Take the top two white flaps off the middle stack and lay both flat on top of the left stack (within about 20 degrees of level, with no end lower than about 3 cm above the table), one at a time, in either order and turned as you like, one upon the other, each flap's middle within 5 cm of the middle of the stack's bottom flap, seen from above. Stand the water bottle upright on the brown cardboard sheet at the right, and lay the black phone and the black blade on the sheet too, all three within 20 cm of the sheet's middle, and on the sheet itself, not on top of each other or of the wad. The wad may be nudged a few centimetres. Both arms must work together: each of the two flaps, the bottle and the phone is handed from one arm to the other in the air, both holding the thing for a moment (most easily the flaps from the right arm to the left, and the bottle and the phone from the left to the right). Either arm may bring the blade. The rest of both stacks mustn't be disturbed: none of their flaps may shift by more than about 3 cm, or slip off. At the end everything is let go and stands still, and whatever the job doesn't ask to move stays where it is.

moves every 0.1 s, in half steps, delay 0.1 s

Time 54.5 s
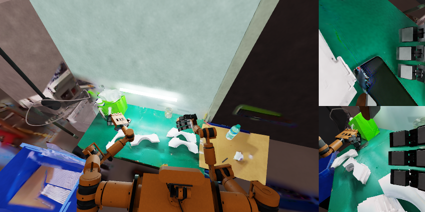C551 R546763415400503491496401509049e600760306 L404811428482593468402486516067e397753325

hold
hold
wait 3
L498500500500500500492
L498500500500500500492
hold
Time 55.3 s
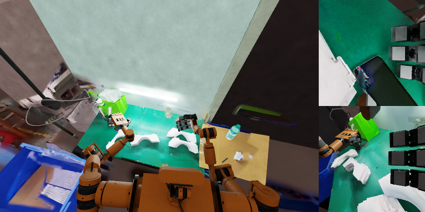C551 R546763415400503491496401509049e600760306 L404811428482593468402486516056e397753325

hold
hold
hold
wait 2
L500500500500500500496
hold
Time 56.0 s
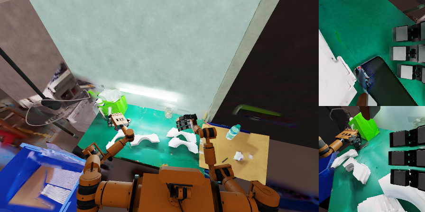C551 R546763415400503491496401509049e600760306 L404811428482593468402486516053e397753325

L500500500500500500496
hold
hold
hold
L500500500500500500494
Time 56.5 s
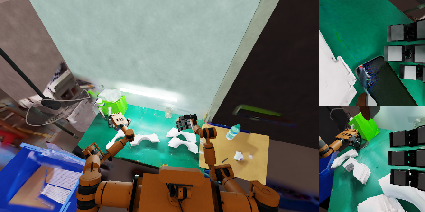C551 R546763415400503491496401509049e600760306 L404811428482593468402486516043e397753325

L500500500500500500493
hold
hold
hold
hold
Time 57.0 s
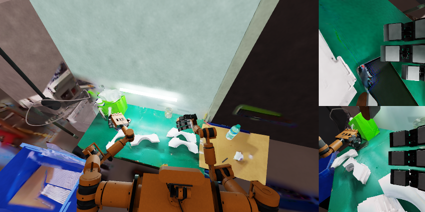C551 R546763415400503491496401509049e600760306 L404811428482593468402486516036e397753325

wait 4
L498488502
L494478504
L494468502
L494462502
L496440502
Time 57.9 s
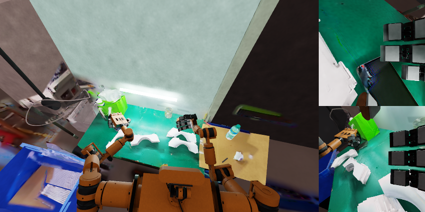C551 R546763415400503491496401509049e600760306 L404808428482592466402487517035e395751325

L498424502
L500434502
L500450502
L500474500
L500492500
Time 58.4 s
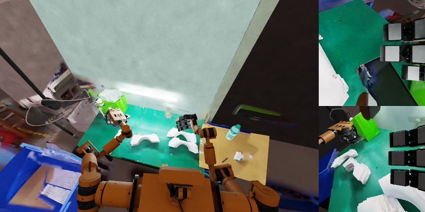C551 R546763415400503491496401509049e600760306 L404793428481592467402486517035e391747327

hold
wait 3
L514488497500502500500
L528474494
L557446486502506498500
L581424480502510498500
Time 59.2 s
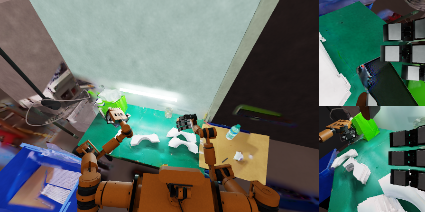C551 R546763415400503491496401509049e600760306 L405790427481592467402486517035e390746327

L597418479504510496500
L603422477504510496500
L608436474502512498500
L614448472502512498500
L616462472502512496500
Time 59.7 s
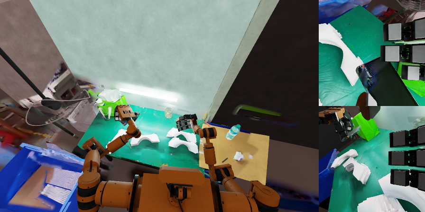C551 R546763415400503491496401509049e600760306 L429771422480593470404488526035e399744333

L616470472502512496500e566490524
L614480472502512498500e569488519
L614482474504512498500
L614486472504512496500
L614488470502512496500
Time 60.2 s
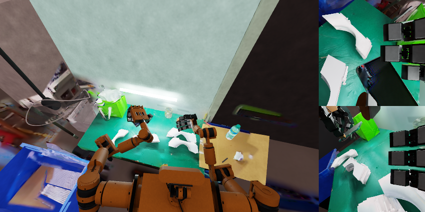C551 R546763415400503491496401509049e600760306 L462764413480595475408490537035e419743338

L614488472502510498500
L614488472502510498500
L616488470502512498500e578478501
L616488470502512498500e576474499
L612488472502512498500
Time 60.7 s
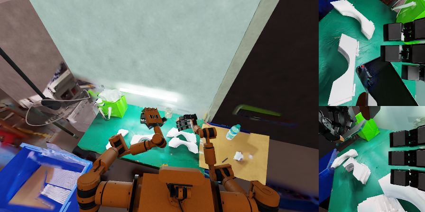C551 R546763415400503491496401509049e600760306 L492761406479595478411491546035e439741337

L612488472502512496500
L585490478502510498500
L559492484502506498500
L528496492
L508500497e504490504
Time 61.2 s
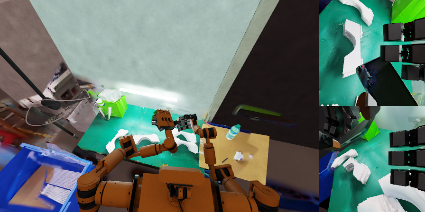C551 R546763415400503491496401509049e600760306 L513759400479596481415492552035e454737334

Le498492506
hold
hold
hold
R486500499
R472500498
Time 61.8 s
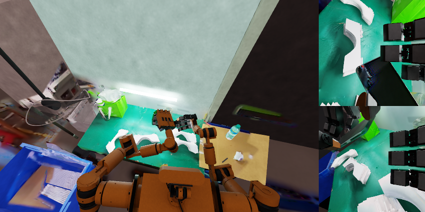C551 R546764415400503491496401509049e600760306 L514759400480596481415493552035e455736334

R452502495500498500500
R435500492e495490514
R435502492500496500492e501488518
R445504494502496498492
R460504497500498498494
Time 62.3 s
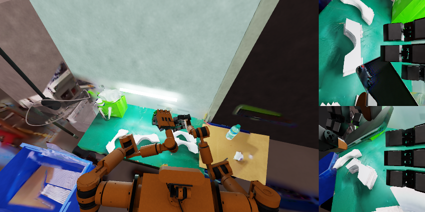C551 R533764413401503489496401509040e598758308 L514759400480596481415493552035e455736334

R472504496500500500491
R484502499500500500471e513496511
R496502500500500500467e519498513
hold
hold
